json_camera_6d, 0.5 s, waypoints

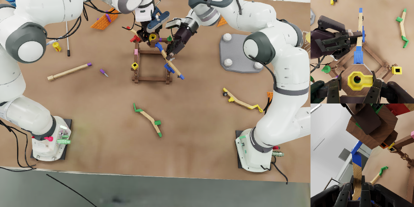R 62 -229 1149, -56 82 -15, -45 -14 88, 17. L -11 -313 1124, 17 52 84, -73 64 -25, 57. Camera 1205, 2 -35 -94
{"right": {"position": [0.062, -0.229, 1.149], "rotation": [-0.701, -0.561, -0.441, -0.446, -0.138, 0.884], "gripper": 0.017}, "left": {"position": [-0.011, -0.313, 1.124], "rotation": [0.665, 0.567, -0.486, -0.727, 0.641, -0.247], "gripper": 0.057}}

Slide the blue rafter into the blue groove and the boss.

{"right": {"position": [0.055, -0.236, 1.152], "rotation": [-0.701, -0.560, -0.441, -0.447, -0.136, 0.884], "gripper": 0.000}, "left": {"position": [-0.011, -0.313, 1.124], "rotation": [0.666, 0.566, -0.486, -0.726, 0.641, -0.249], "gripper": 0.017}}
